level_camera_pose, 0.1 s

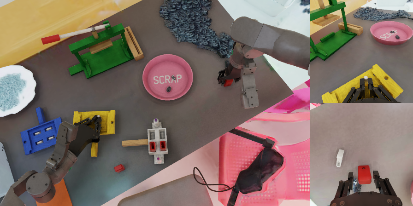R 202 822 353, 0 100 0, -98 0 -19, 41. L -227 803 222, 45 34 83, 88 0 -47, 7. Camera 855, -5 95 32, 100 6 0
R551705338500600500402500481041 L443701305545534583588500453007

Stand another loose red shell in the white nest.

R550706338500600500402500481000 L443701305545534583588500452000
